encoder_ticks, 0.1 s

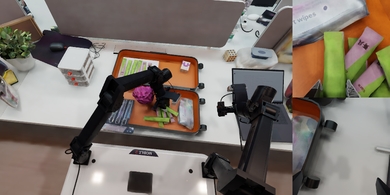R joints -24 59 59 -59 -19 -29, 252 -353 187, 56 10 -83, 17 -99 0, 88. L joints -43 140 120 -66 32 71, 301 -90 29, -35 -45 -82, -89 44 13, 25. Camera -139 -3 842, 52 4 -85, 10 -99 2
1775,2716,2720,1376,1828,1723,88,1563,3637,3414,1300,2414,2860,25

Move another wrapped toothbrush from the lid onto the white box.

1775,2716,2720,1376,1828,1723,88,1563,3637,3462,1247,2404,2861,0
